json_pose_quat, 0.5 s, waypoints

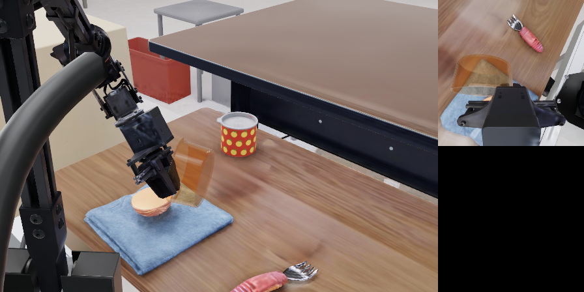R 197 74 84, 10 -51 -85, -88 -44 17, 7. Camera -120 -294 418, 65 57 -50, 66 -75 0
{"arm": {"position": [0.197, 0.074, 0.084], "rotation": [0.205, 0.829, -0.489, 0.178], "gripper": 0.007}}

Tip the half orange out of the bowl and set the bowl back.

{"arm": {"position": [0.210, 0.133, 0.091], "rotation": [0.030, 0.871, -0.487, -0.059], "gripper": 0.000}}
